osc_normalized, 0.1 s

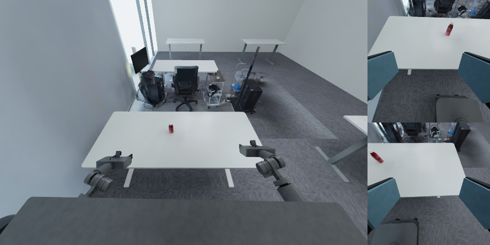R 532 -410 439, 73 -3 -69, -2 -100 3, 82. L 476 387 389, 74 -2 -67, 0 -100 3, 82. Base. Camera 68 0 1122, 70 1 -71, 2 -100 1

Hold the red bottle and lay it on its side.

[0.000, 0.000, 0.000, 0.000, 0.000, 0.000, -1.00, 0.000, 0.000, 0.000, 0.000, 0.000, 0.000, -1.00, 0.030, 0.004, 0.003]
